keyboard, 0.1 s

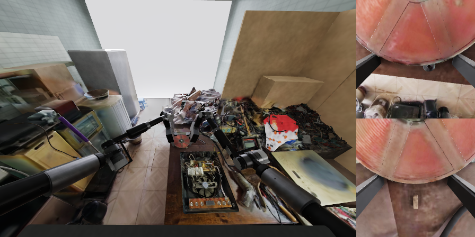R 110 677 589, -20 98 2, 7 -1 100, 73. L -39 677 586, 20 98 2, 12 0 -99, 81. Base. Camera 691, 1 59 81, 100 -1 0

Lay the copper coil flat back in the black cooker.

R> r4 s1 x1 L> a1 r3 x1
